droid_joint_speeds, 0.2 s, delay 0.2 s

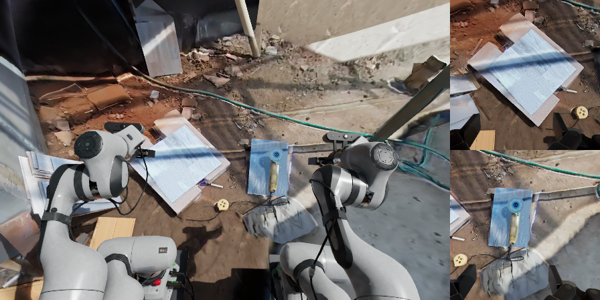R joints -6 -62 -6 -159 0 124 -9, 350 -358 638, 48 1 -88, -1 -100 -1, 89. L joints 4 -65 7 -159 4 123 7, 345 360 648, 49 2 -87, 1 -100 -1, 90. Camera -132 26 1418, 56 0 -83, 4 -100 2

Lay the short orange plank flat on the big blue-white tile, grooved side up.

[0.00, 0.00, 0.00, 0.00, 0.00, 0.00, 0.00, 0.00, 0.30, 0.32, -0.05, 0.04, 0.04, 0.12, -0.44, 0.00]
